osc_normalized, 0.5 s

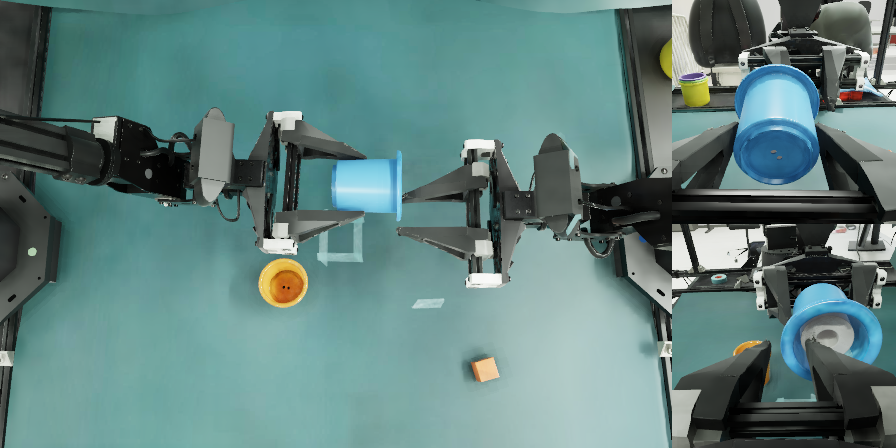R 7 -74 181, 1 100 -9, 100 -1 0, 25. L 41 -20 176, -6 -100 7, -100 6 -1, 56. Camera -133 4 790, 21 -1 -98, -1 -100 0

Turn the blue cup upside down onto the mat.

[0.014, -0.185, 0.012, -0.014, -0.011, -0.014, 0.21, 0.000, 0.000, 0.000, 0.000, 0.000, 0.000, -0.32]
